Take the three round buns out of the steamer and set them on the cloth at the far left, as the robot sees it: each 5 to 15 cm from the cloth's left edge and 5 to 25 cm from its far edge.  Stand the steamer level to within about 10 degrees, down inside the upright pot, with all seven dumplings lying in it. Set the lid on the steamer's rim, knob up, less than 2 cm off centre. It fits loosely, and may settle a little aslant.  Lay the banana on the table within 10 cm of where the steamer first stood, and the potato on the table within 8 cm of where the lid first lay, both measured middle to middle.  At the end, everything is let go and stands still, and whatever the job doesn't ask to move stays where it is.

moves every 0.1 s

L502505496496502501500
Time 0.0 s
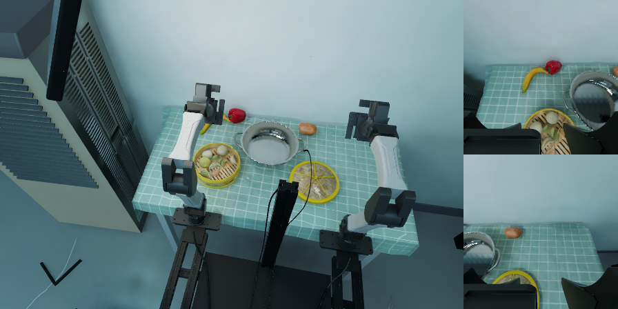C553 R627724440513565575598500482074 L479725463512569571598501482074

L504510492492503502500
L507520485484506504500
L511532477475509507500
L513546469466511509493
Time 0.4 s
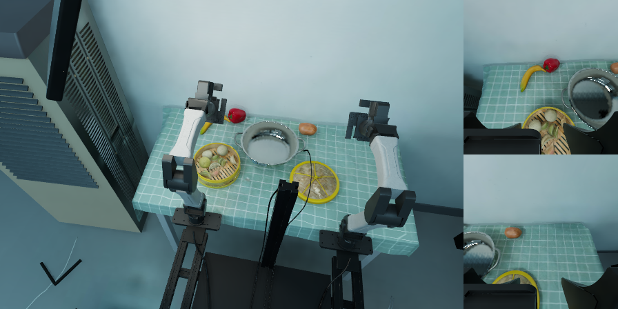C553 R627724440513565575598500482074 L481725462513574566598501478071

L513553462462513510493
L510556465465511509500
L509555472471509507500
L507546481480506504500
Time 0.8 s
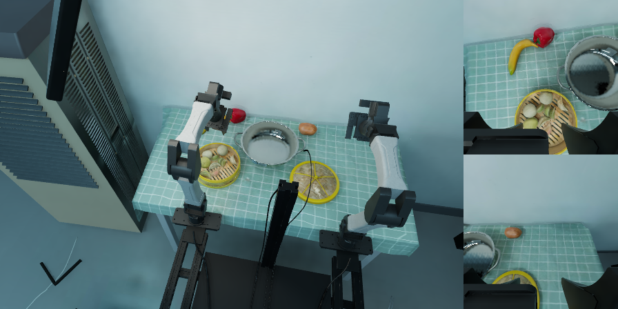C553 R627724440513565575598500482074 L485738457512589544595502470067

L505541487485505502500
L503534487488504501500
L503527490490503501500
L503522492492503500500
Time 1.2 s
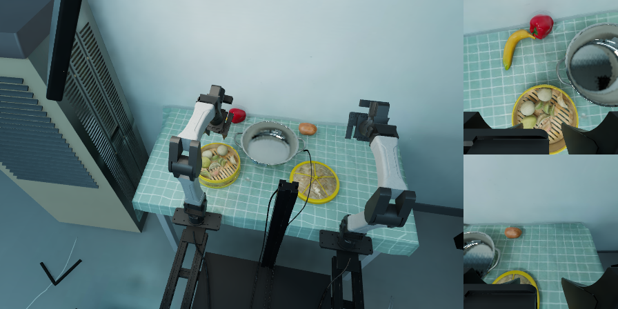C553 R627724440513565575598500482074 L485742456511591539595502469067

L503520493493503500500
L503519493493503500500
L503520492493503500500
L503517493493502500500
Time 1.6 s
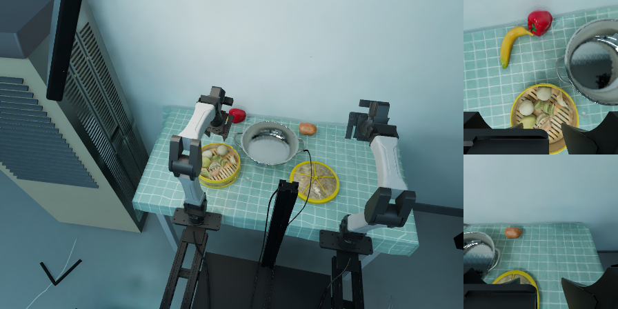C553 R627724440513565575598500482074 L485745455512593536595501467067

L502511495496501500500
L502503498
L501500498
hold
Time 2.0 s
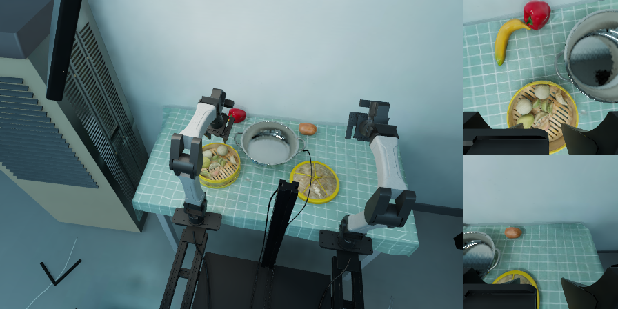C553 R627724440513565575598500482074 L486748454512594533594500466067

hold
L500498500
L500498501
L500498501
L500498500
L500498500
L499498500
L499498500
L501508503
L502518506
L504535511
L506547516
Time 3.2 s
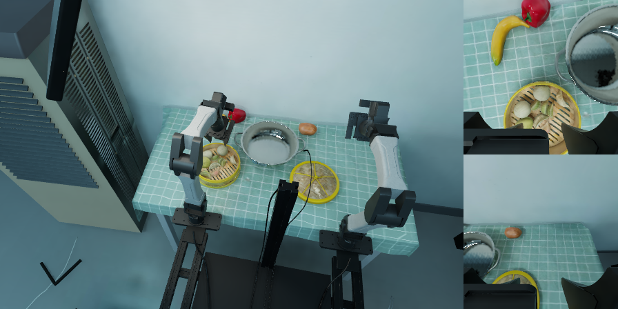C553 R627724440513565575598500482074 L486752454512594533594500466067

L508551520
L508552522
L508543523
L507536523
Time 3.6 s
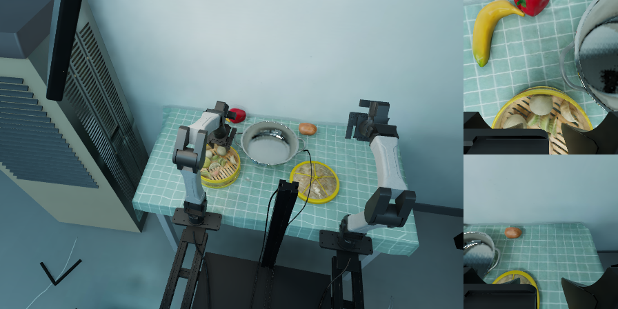C553 R627724440513565575598500482074 L488769458512594531594500465067

L506529521
L505527517
L503520511
L502514506
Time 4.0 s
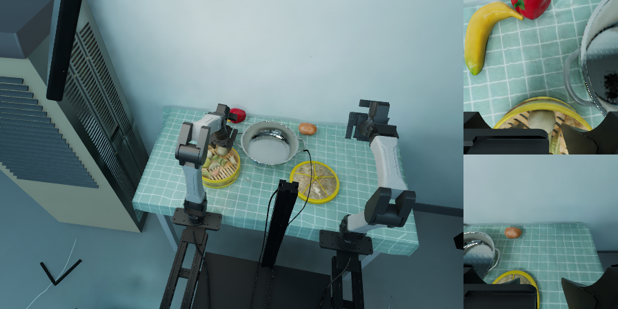C553 R627724440513565575598500482074 L489774462513593534594500465067

L501509503
L500508502
L499509500
L499509499497499501500
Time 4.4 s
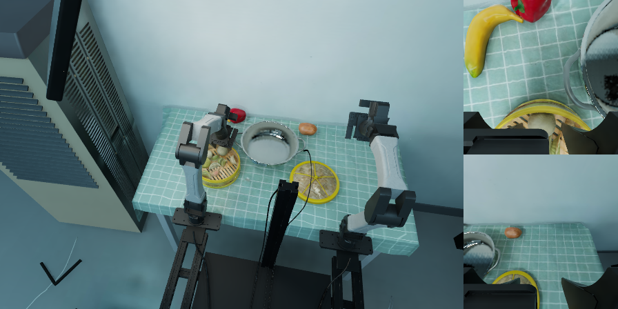C553 R627724440513565575598500482074 L490775463513593535594500465067

L499508499497499501500
L499505499
hold
hold
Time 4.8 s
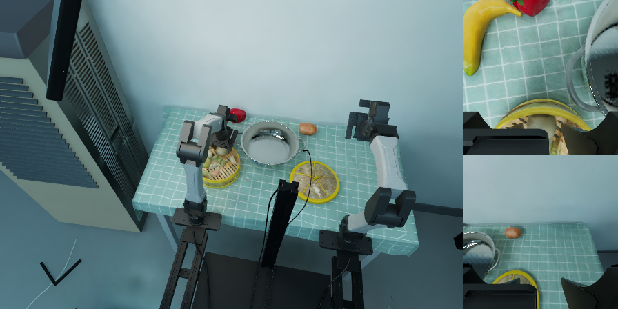C553 R627724440513565575598500482074 L490777463513594533594499466067

hold
L499498501
L499498501500499500494
L499498501500500500494
L499498501500500500488
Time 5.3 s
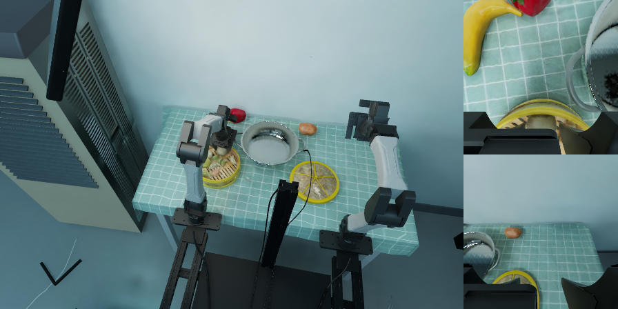C553 R627724440513565575598500482074 L490777463513594533594499466057

L499498501500500500488
L499499501500500501488
L499498501500500500488
L500499501500500500494
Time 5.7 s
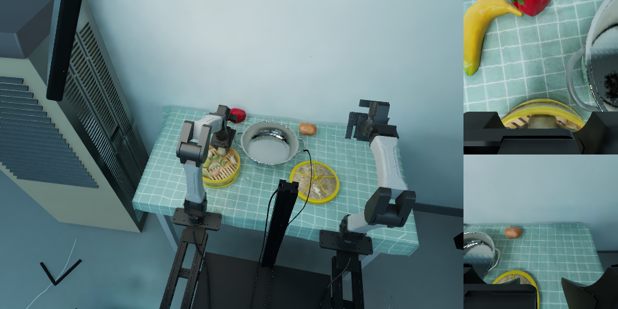C553 R627724440513565575598500482074 L490777463512594533594499466045

L500499500500500500488
L500499500500500500488
L500499501500500500494
L500499500500500500488
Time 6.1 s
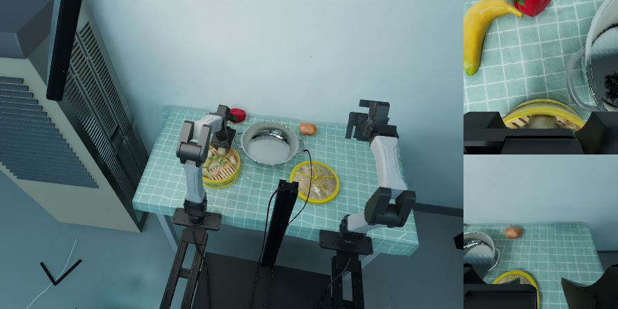C553 R627724440513565575598500482074 L490777463512594533594499466043

L500499500500500500494
L500499500500500500494
L500500500500500500494
L500500500500500500504
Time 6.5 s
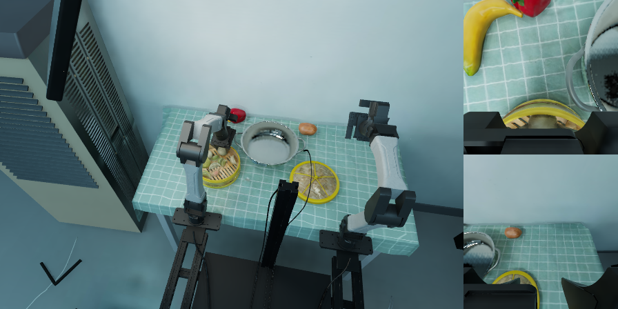C553 R627724440513565575598500482074 L490777463512594533594499466043

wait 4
L500488499
L499476498
L497456498
L495439498
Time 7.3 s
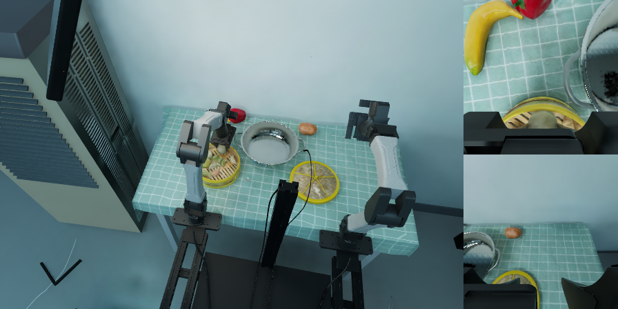C553 R627724440513565575598500482074 L490771463512595530594499466043

L478444516504497500500
L460457533507494499500
L442483544506492500500
L437504548502492500500
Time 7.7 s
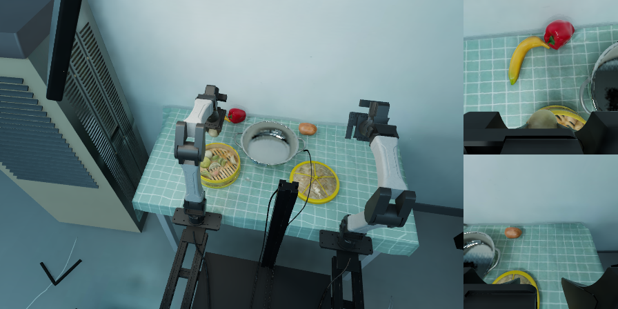C553 R627724440513565575598500482074 L477757476508591541597502477043

L442519551500495499500
L448520554502497498500
L448515558505498497500
L448508563508498498500
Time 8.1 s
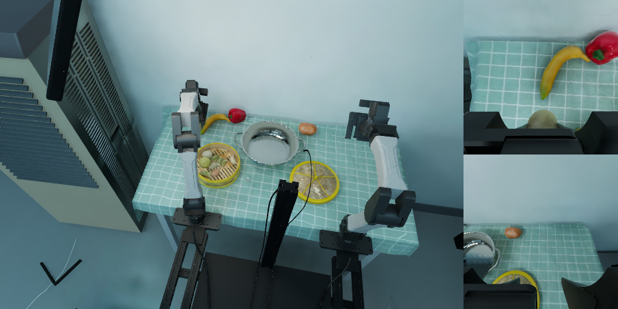C553 R627724440513565575598500482074 L457764493504591541599501487043

L449506563509497498500
L451508558507497498500
L459510546504498498500
L466512536502499497500
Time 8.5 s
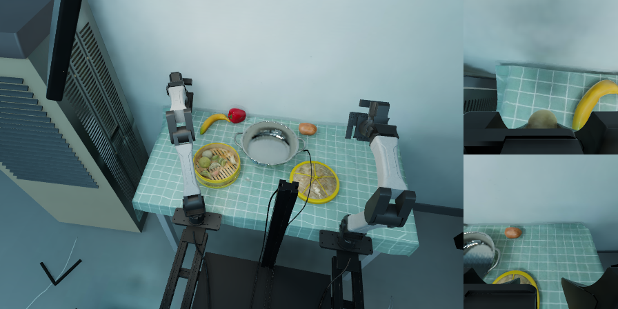C553 R627724440513565575598500482074 L441765513500587550600503495043

L477520524500501497500
L485528518498501497500
L494536510497502497500
L500541506497503497500
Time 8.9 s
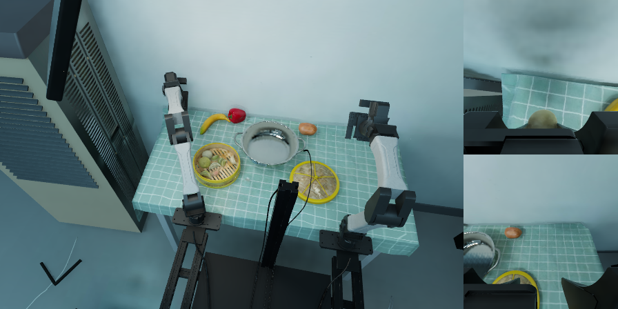C553 R627724440513565575598500482074 L434773521500586551600502497043

L502538501497503497500
L501534502499503498500
L501527503501503499500
L500521503501503499500
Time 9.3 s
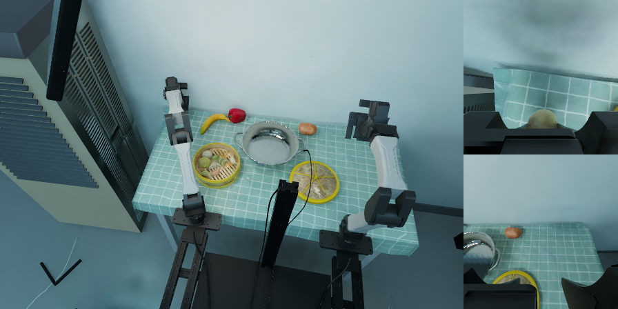C553 R627724440513565575598500482074 L435780520501588548600501497043

L500514504502503499500
L500508506503503499500
L500508506503503499522
L500508504502503499522
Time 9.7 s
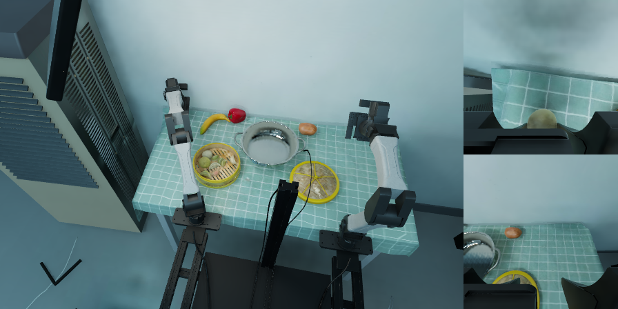C553 R627724440513565575598500482074 L435781521501587549600501496059

L500508502501502499515
L500506501
L499505500
L499503499
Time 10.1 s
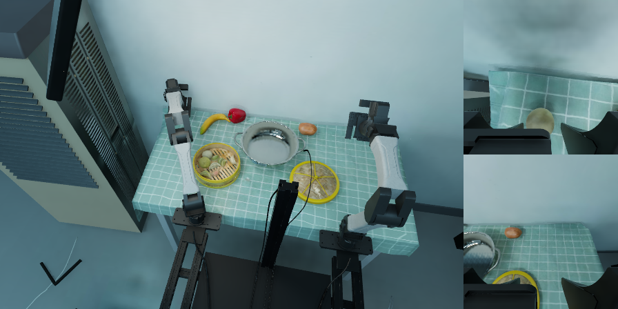C553 R627724440513565575598500482074 L435781522503586550600500495065

L498504498
L499504498
L500502498
hold
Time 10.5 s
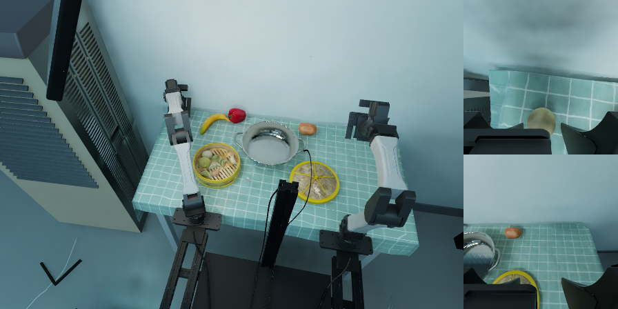C553 R627724440513565575598500482074 L435782522503587550600500495065

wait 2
L500490495
L500479492
L502464483
L505450474499499500500
L511443463499497500500
L516437459501495500500
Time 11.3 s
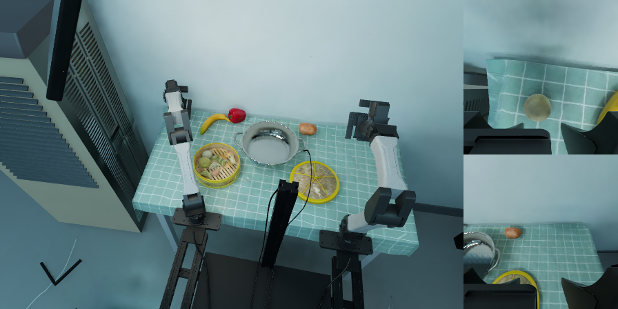C553 R627724440513565575598500482074 L437779514504589545600498495065

L522439456502492501500
L526447456502490501500
L530454454501489502500
L534459455502488502500
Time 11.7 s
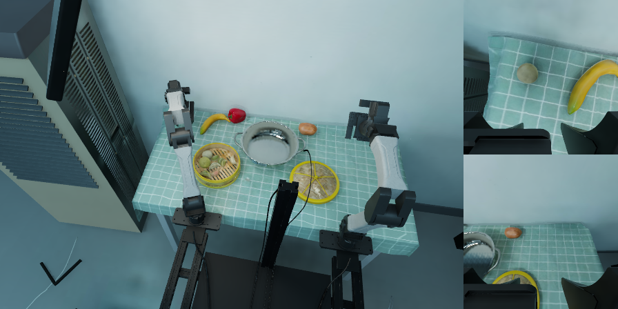C553 R627724440513565575598500482074 L444769496503592540600496501065

L535458452502488503500
L534456450503487503500
L533454447504486503500
L533456442503485503500
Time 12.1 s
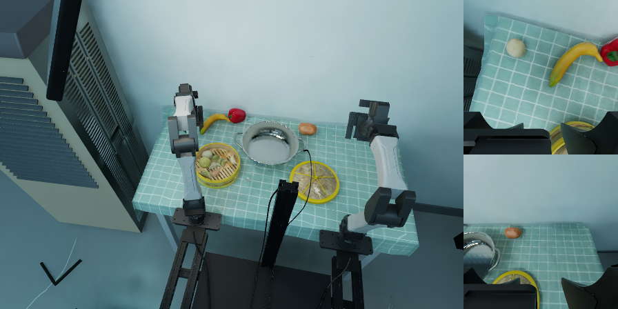C553 R627724440513565575598500482074 L456761480499592538600497509065

L535459435501486502500
L537463429498486502500
L535467427496486501500
L533469426496486501500
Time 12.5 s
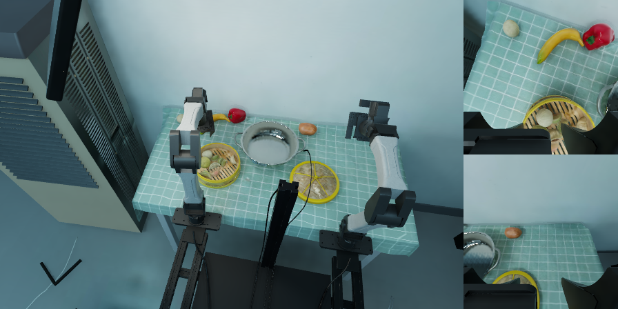C553 R627724440513565575598500482074 L468752464497592538599497515065

L523484440496487502500
L514498453496488502500
L503510473497489503500
L497515487498491503500
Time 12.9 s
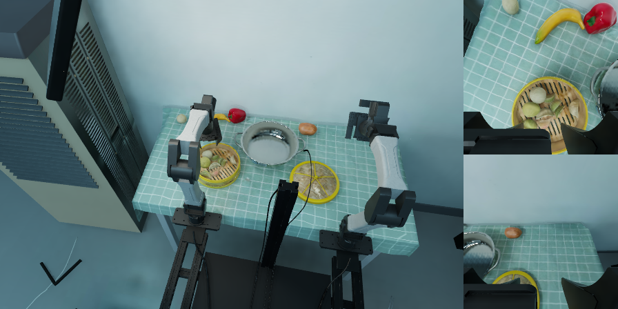C553 R627724440513565575598500482074 L476752450495594533597498523065

L495506495501494503500
L497498501504496502500
L498493505505497502500
L498493505505497502500
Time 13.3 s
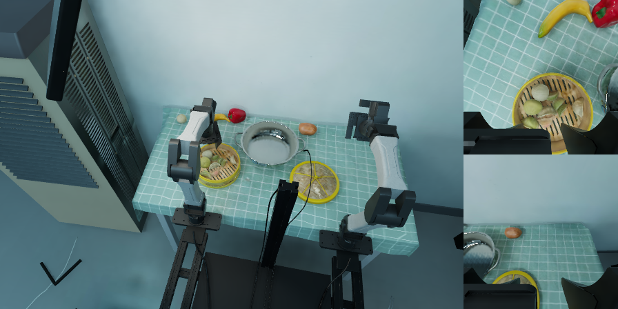C553 R627724440513565575598500482074 L475755448493595530597499525065

L498493504505497502500
L498493504505497502500
L499493503504497501500
L500493502504498501500
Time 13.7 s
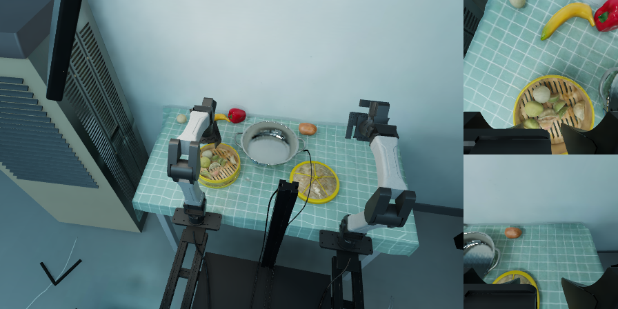C553 R627724440513565575598500482074 L475755448491595531596500527065

L501494501503499500500
L501494501
L500496500
hold
